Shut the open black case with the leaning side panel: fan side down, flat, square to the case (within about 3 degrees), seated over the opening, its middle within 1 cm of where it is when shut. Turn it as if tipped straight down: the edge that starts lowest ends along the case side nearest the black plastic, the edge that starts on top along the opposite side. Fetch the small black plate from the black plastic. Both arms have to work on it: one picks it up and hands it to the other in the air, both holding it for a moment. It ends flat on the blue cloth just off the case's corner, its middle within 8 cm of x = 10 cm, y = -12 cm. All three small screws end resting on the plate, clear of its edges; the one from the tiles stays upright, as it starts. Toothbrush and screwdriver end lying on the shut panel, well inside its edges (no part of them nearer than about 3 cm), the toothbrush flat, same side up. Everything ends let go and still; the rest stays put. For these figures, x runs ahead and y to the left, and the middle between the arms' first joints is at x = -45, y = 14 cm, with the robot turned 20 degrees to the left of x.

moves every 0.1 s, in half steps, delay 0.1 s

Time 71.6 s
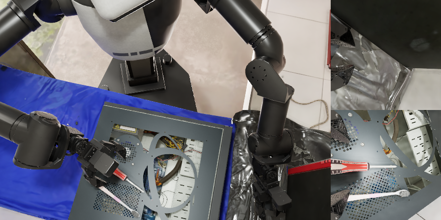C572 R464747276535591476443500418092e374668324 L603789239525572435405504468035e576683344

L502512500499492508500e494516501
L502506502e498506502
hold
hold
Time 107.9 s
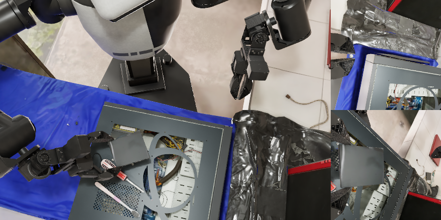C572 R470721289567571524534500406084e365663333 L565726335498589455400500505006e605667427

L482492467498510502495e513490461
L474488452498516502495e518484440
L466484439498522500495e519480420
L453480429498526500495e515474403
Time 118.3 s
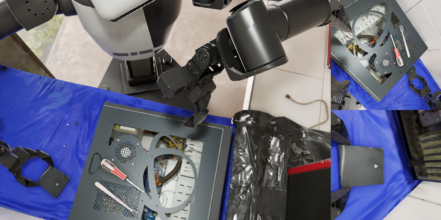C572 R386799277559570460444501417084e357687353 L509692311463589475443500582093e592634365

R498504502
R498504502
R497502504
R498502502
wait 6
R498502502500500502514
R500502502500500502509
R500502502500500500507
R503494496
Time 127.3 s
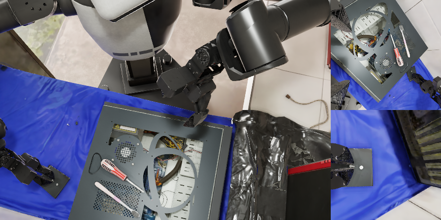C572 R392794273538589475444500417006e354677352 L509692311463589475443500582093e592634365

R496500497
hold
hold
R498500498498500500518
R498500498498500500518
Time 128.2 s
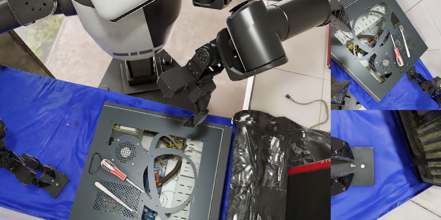C572 R391795273538589474443500418023e354678352 L509692311463589475443500582093e592634365

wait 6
R496482499e495490505
R494446503e485470520
R492434501e483466524
R499458494e492482513
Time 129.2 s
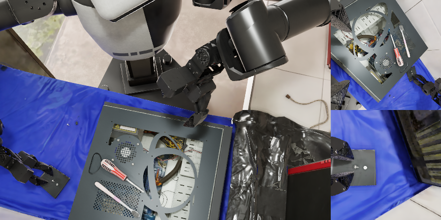C572 R390789274537589475443500418023e353675354 L509692311463589475443500582093e592634365

R503486496
R502496498
hold
hold
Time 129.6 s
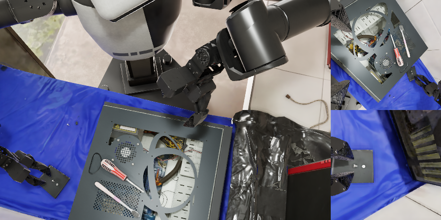C572 R390786274538589474444500417023e351672357 L509692311463589475443500582093e592634365

R498506514500498502500e497498506
R494522558501494504500e489488525
R493540616501490506500e482476546
R498546667503488506500e477460564
R513536702506486503500e479448570
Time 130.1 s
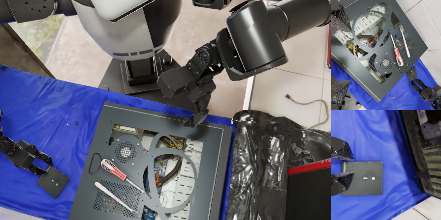C572 R389791293536590475449497414023e349667364 L509692311463589475443500582093e592634365

R531512704504490499500e485438567
R540490683505494495500e492436557
R541478647505498493500e498446542
R529482589503500494500e501464524
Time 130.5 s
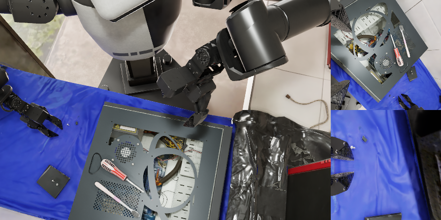C572 R396790328539589478453499412023e346657375 L509692311463589475443500582093e592634365

R513492538e501486508
R501498508
hold
hold
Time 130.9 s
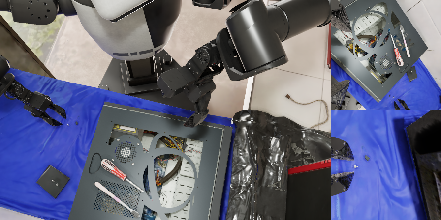C572 R398789333540589479453500412023e346655377 L509692311463589475443500582093e592634365

hold
R504518497e499516490
R511548491e499546474
R515556494e500552470
R509530495e502528484
R501506496
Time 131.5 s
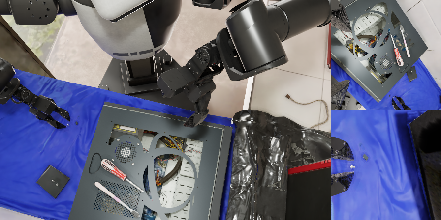C572 R400797332540589479454500411023e346661373 L509692311463589475443500582093e592634365

hold
hold
hold
R498500498500500500477
R500500498500500500477
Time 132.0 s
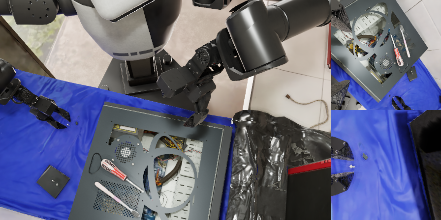C572 R400797332540589479453500411015e346661373 L509692311463589475443500582093e592634365

R500500500500500500485
R500500500500500500494
R500500500500500500494
R500500500500500500494
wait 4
R493502477e501504496
R472500420499502506494e502512484
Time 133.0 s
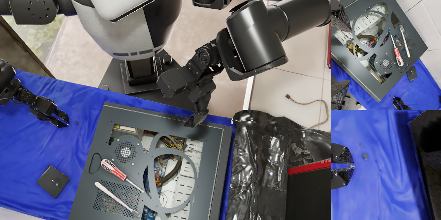C572 R400797331541589480454501411006e347662371 L509692311463589475443500582093e592634365

R450486348497504510494e506520471
R425466260499510510494e511536449
R438424236487518504494e511528451
R477416321495516493494e509518465
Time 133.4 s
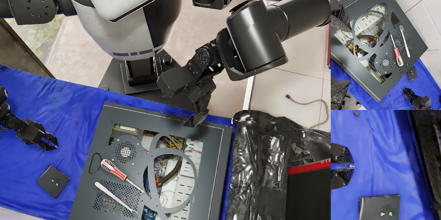C572 R390792302536591479449500414006e347665367 L509692311463589475443500582093e592634365

R493436384495510493494e507512477
R497470449496504497494e503504490
R501494490
hold
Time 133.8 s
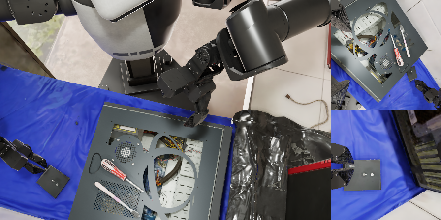C572 R388782283537589474444500417006e349667363 L509692311463589475443500582093e592634365

hold
hold
R499514490e503514490
R492548469e514542470
R491578460e524564457
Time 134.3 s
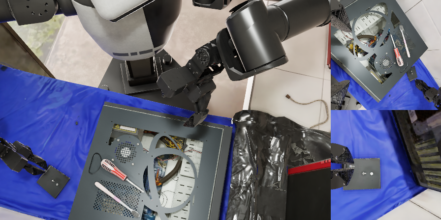C572 R388784280538589474444500417006e349669361 L509692311463589475443500582093e592634365

R491570475e523554465
R495536493e510524485
R496510501
hold
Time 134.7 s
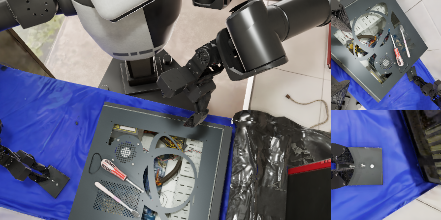C572 R387795276538589474444500417006e353678355 L509692311463589475443500582093e592634365

hold
hold
R500500500500500500540
R500500500500500500540
R500500500500500500540
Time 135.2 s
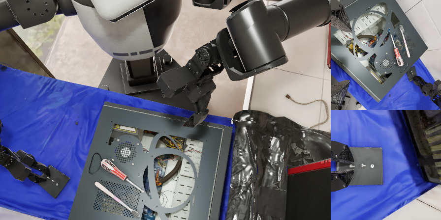C572 R387795276538589474444500417031e353678355 L509692311463589475443500582093e592634365

R500500500500500500540
R500500500500500500540
R500500500500500500537
R500500500500500500523
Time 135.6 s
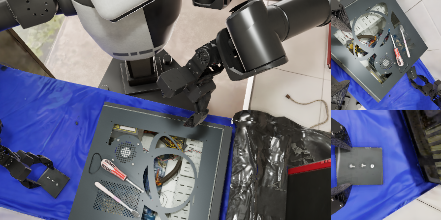C572 R387795276538589474444500417074e353678355 L509692311463589475443500582093e592634365

R500500500500500500511
hold
hold
hold
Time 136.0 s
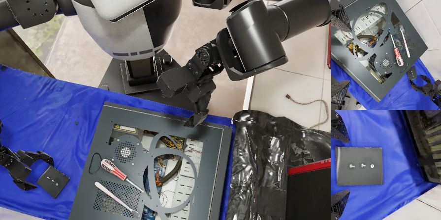C572 R387795276538589474444500417092e352677356 L509692311463589475443500582093e592634365

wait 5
R489484505e495488507
R464442515e480456530
R438398528e471422555
R429374537e470406571
R444384543e481412570
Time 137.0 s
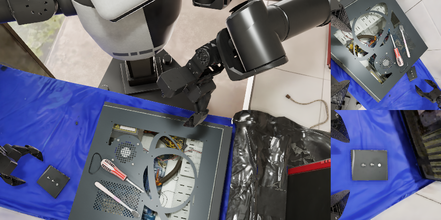C572 R376777282538589475444501417092e349666364 L509692311463589475443500582093e592634365

R468420530e491440549
R490470517e497476520
R501494504
hold
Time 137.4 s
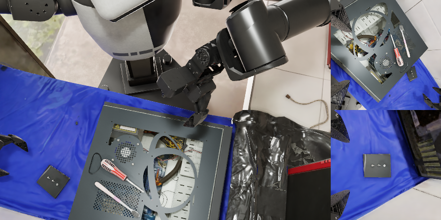C572 R372767286537589474444500417092e347657371 L509692311463589475443500582093e592634365

hold
hold
hold
hold
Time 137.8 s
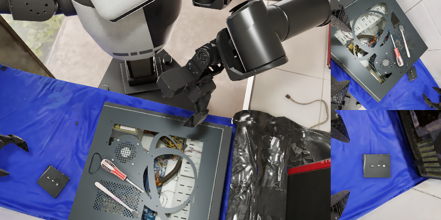C572 R372767286538589474444500417092e347657371 L509692311463589475443500582093e592634365

hold
hold
hold
hold
